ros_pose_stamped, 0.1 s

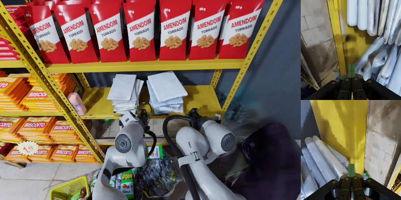R 430 -284 32, 80 14 -59, -60 6 -80, 0. L 447 -43 35, 76 -28 -59, 60 -5 80, 0. Camera -62 -47 752, 66 -3 -75, -8 -100 -3
right_pose: {position: {x: 0.4302, y: -0.2841, z: 0.0322}, orientation: {x: -0.635, y: 0.624, z: -0.263, w: 0.371}}
right_gripper: {position: 0.0000}
left_pose: {position: {x: 0.4470, y: -0.0434, z: 0.0346}, orientation: {x: 0.688, y: 0.567, z: 0.228, w: 0.391}}
left_gripper: {position: 0.0002}

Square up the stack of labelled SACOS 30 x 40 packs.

right_pose: {position: {x: 0.4349, y: -0.2867, z: 0.0323}, orientation: {x: -0.638, y: 0.622, z: -0.262, w: 0.372}}
right_gripper: {position: 0.0004}
left_pose: {position: {x: 0.4524, y: -0.0487, z: 0.0348}, orientation: {x: 0.686, y: 0.566, z: 0.229, w: 0.395}}
left_gripper: {position: 0.0004}
